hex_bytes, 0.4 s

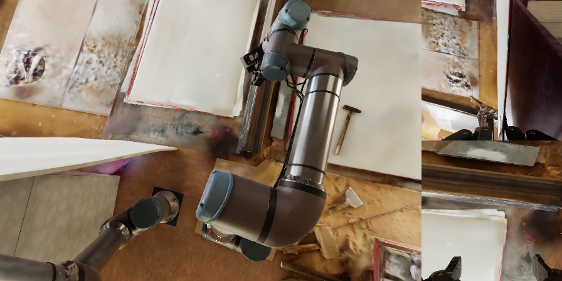R 92 748 419, -25 97 3, -12 0 -99, 88. L -705 248 37, -58 77 27, -13 24 -96, 10. Camera 1136, -11 98 19, 99 11 0

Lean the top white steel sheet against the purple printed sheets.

8008008008008008000007FF82D7F57F67FE802FFF
